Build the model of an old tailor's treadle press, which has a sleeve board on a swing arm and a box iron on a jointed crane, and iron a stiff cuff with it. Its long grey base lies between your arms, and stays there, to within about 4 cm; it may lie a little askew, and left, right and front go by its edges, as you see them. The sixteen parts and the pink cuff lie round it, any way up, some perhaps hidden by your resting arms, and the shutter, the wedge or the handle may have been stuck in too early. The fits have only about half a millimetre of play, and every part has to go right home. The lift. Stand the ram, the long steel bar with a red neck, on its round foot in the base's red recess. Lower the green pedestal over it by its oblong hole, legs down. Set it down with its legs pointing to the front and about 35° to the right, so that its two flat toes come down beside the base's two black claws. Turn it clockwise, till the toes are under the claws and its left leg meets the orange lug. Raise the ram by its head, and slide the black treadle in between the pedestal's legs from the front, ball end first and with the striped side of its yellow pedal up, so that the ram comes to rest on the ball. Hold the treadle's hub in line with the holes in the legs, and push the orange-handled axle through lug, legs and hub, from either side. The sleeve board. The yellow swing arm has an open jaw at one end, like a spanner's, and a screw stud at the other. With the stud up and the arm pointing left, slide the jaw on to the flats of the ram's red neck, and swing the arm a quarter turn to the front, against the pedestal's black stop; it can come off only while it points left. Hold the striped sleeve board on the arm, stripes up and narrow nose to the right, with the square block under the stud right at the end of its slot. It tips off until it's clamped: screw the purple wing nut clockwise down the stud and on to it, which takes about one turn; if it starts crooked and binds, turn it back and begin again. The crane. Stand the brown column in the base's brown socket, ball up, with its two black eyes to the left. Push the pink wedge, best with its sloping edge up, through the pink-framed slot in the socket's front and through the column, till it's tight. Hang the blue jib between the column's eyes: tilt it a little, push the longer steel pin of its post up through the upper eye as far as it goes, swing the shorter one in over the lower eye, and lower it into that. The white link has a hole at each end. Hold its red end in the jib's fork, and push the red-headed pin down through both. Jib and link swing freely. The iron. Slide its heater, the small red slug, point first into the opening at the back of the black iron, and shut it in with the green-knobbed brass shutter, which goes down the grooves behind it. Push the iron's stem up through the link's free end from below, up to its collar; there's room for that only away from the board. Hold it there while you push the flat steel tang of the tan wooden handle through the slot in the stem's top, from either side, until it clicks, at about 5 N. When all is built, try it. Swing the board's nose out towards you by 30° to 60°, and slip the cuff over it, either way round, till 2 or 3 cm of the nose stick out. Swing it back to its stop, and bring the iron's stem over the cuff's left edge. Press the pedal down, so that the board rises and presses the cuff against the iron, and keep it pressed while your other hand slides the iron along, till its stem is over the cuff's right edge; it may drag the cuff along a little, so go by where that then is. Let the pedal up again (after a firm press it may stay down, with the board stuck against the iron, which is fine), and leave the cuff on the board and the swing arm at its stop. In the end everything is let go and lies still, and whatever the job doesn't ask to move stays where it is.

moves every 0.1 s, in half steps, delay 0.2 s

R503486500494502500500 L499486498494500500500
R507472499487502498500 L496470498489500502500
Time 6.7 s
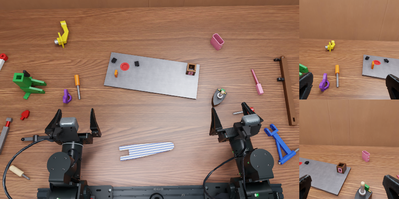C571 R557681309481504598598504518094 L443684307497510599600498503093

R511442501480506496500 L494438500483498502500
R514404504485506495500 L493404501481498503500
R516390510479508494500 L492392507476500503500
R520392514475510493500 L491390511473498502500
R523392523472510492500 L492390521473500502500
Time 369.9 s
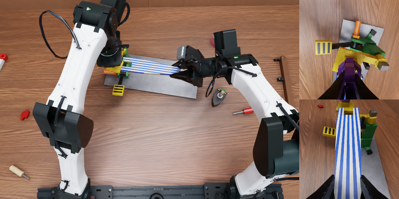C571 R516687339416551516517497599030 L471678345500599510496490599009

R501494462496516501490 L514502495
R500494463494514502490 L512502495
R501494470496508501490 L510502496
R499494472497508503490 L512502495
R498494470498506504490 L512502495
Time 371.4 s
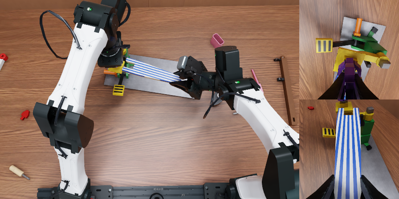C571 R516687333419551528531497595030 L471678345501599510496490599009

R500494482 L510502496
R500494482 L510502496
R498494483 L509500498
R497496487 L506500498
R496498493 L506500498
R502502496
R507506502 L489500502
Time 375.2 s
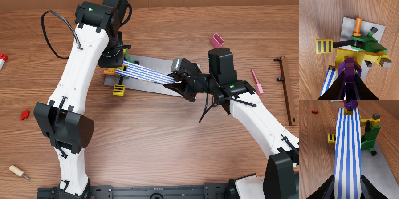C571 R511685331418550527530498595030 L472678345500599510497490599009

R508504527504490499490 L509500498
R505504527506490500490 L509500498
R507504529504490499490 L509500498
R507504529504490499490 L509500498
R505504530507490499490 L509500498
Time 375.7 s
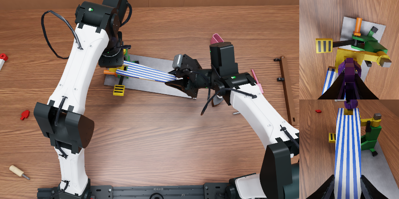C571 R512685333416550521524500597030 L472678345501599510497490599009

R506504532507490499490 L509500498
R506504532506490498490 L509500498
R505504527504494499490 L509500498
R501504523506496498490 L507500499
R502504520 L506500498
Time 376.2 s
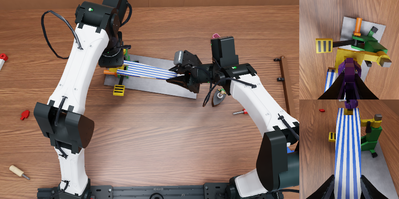C571 R513685335415550516518499598030 L472678345501599510497490599009

R502504520 L506500498
R502504520 L506500498
R502504520 L506500498
R502504517 L506500498
R502504517 L506500498
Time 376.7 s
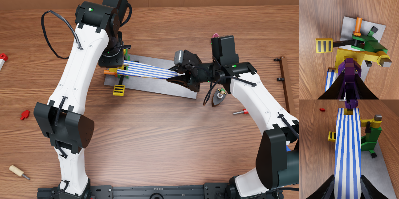C571 R513685336415550516517498599030 L472678345501599510497490599009

R497504518 L506500498
R496504520 L506500498
R490504519 L506500498
R483504520 L506500498
R484504522 L506500498
R479504521 L507500499
R476504521501498502490 L509500498
R475504520 L509500498
R500500500 L513500497
R500500500 L514500495
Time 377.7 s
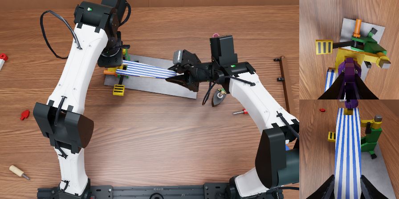C571 R512685336414549515516498599030 L470678345500599510496490599009

R500500500 L517500495
L517502495
R506502498500506500490 L517500495
R509506495500510497490 L517500495
R515508492499516496490 L514502495
R511506498497512497490 L513500497
R511506501497510497490 L509500498
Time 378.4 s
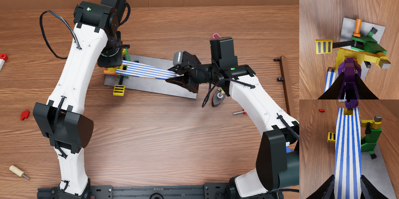C571 R513686335415549518519497598030 L472678345502599510496490599009

R511506504499506496490 L504502499
R511506504499506496490 L504500499
R511506504499506496490 L504500499
R511506504499504496490 L504500499
R511506504499504496490 L504500499
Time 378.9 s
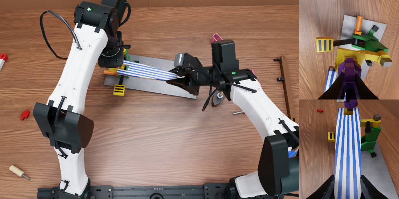C571 R513686334415549519521498598030 L472678345503600510496491599009

R510506505500504497490 L504500499
R510506505499504496490
R510506505499504496490 L504500499
R510506505 L504500499
R510506505500504497490
R510506505499504496490
R510506505499504496490 L504500499
R510506505500504497490 L504500499
R510506505500504497490
R510506505499504496490
R510506505499504496490
R510506505499504496490
R510506505499504496490
R510506505500504497490
R511506506500504497490
R510506505499504496490
R510506505499504496490
R510506505499504496490
R510506505500504497490
R510506505500504497490
R510506505
R509506511500502497490
R509506516500498497490
R507506520500494497490
R504504529503492497490
R501504528504492499490
R500504524506494500490
R500502518
R499502517
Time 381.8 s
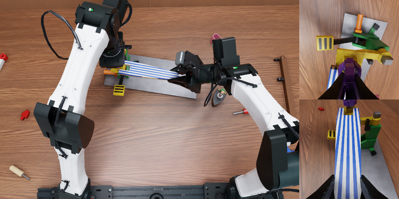C571 R514686336415550517518498598030 L473678345503600509497491600009

R499502517
R498502515
R498502515
R498502515
R498502515
R498502515
R501502513
R501500510
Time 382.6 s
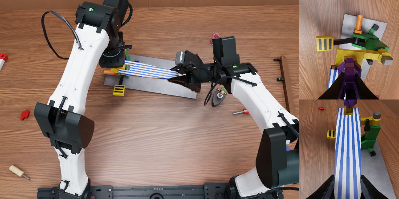C571 R514686337415550516517498599030 L473678345502599510497490599009

R498500510
R495500510
R492500509
R488500511
R484500512
R478500511
R479498510
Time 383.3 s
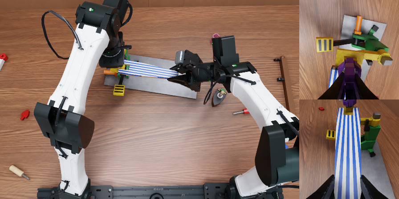C571 R514687337414549516517497599030 L472678345501599510497490599009

R477498510497500497490 L504500499
R472498511 L509500498
R475498511499498496490 L510500496498502494492
R474500510 L514500495499502493492
R500500500500500500490 L517500495498502491492
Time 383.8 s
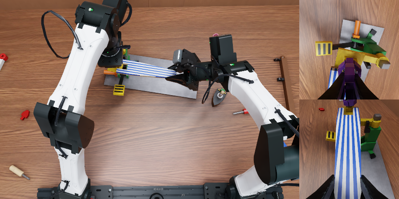C571 R512687338414549515516498599030 L470678345498599511497489599009

R500500500 L519502494496502490492
L519502494496502490492
L519502494496502490492
R501500492500506500490 L519502494496502490492
R502500485500512500490 L519502494496502490492
R503500479497516500490 L519502494496502490492
R506500471493518498490
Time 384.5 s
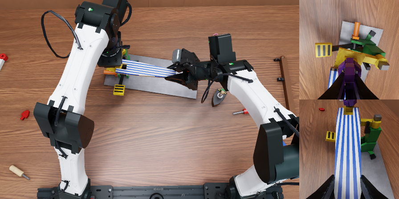C571 R512687338414548517517496598030 L472678345501599510498490599009

R508502472493518498490 L494500502
R510502475493516498490 L496500501
R516502478493512498490
R520504480493508498490
R517504483494506500490
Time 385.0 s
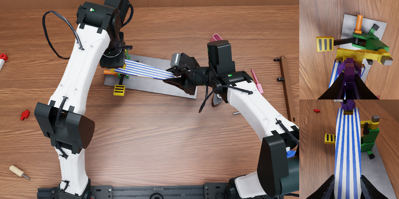C571 R511686335416549523524496597030 L473678345502600510498490600009

R517504483496506498490
R517504483496506498490
R517504483496504498490
R517504483496504498490
R515504484496504498490
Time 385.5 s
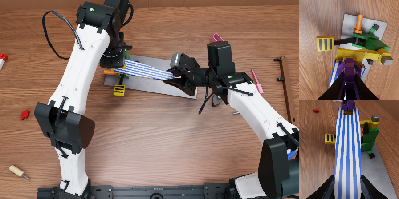C571 R511686335416549523524496597030 L473678345502600510498490600009

R515504484496504498490
R515504484496504498490
R515506484496504498490
R515506484496504498490
R515506484496504498490
R517506483496504498490
R515506484496504498490
R515506492494498500490
R513506499494494500490
R511504506496490501490
R508508509497488503490
R504510510497486503490 L496502501
R501510510496486501490 L496502501
R499510508497488503490 L496502501
R500510506498492501490 L496502501
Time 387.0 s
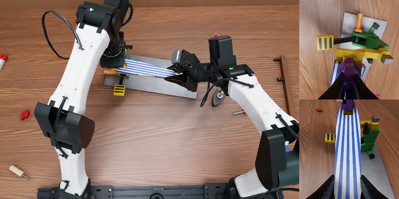C571 R512686338415549517518498598030 L473678345503599510498490600009

R503508503 L496502501
R503506500 L496500501
R503506500
R503506500 L496500501
R503506500 L496500501
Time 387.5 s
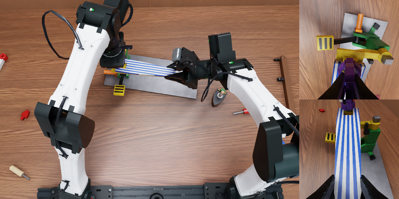C571 R512686339414549514515498599030 L473678345503600509498491600009

R503506500 L496500501
R504506499 L496500501
R503506497 L496500501
R503504497 L496500501
R500504497 L496500501
R500504497 L496500501
R500504497 L496500501
R503506497 L496500501
R503504497 L496500501
R503504497 L496500501
R500504497
R500504497
R500504497
R502504496
R503504497
R503504497
R502504496
R500504497
R500504497
R496504498
R492504499
R492504499
R487504501
R482504500
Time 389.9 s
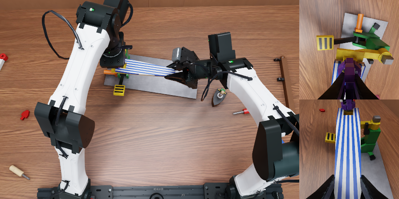C571 R512686339414549514515498599030 L473678345503600509498491600009

R483504502
R482502500
R480502502
R482502500
R484502500
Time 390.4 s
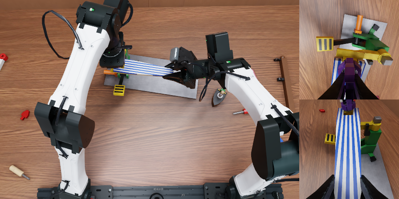C571 R510687339414549514515498599030 L473678345502600510498490600009

R486502499
R487502501
R490500501
R492502499
R492502499
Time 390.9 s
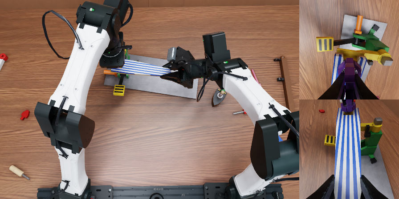C571 R508687339414549514515498599030 L473678345502600509498491600009

R492500499
R492502499
R493502501
R493502501
R494502500
R493500498
R494502500
R494502500
R493500501
R494502500
R494502500
R494502500
R494502500
R494500500
R494502500
R494502500
R494502500
R494502500
R496502498
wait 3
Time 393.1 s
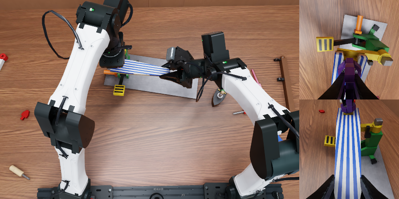C571 R508687339414549514515498599030 L473678345502600509498491600009

R492502499
R486502502
R489502502
R493502501
R494502500
R494502500
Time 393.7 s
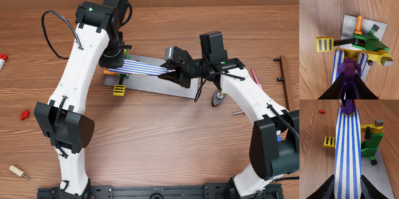C571 R506687339414549514515498599030 L472678345502600509497491600009

R496502501
R496502501
R496502501
R496502501
R496502501
R496502501
hold
L504500499
L504500499
L504500499
